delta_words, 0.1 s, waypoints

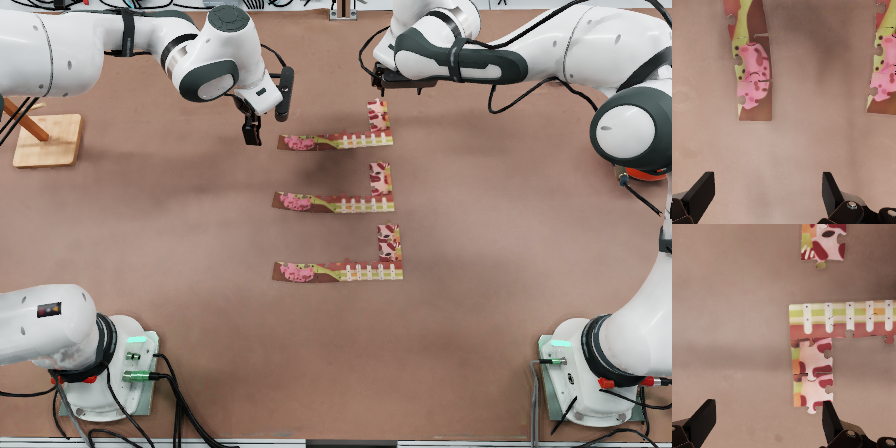R 150 937 710, 0 100 -1, -100 0 -3, 89. L -202 931 605, -1 100 1, -9 1 -100, 88. Camera 1038, -1 94 35, 100 2 0

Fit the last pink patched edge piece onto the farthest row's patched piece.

R away 3 tipaway 0 close 1 L right 4 down 4 tipright 1
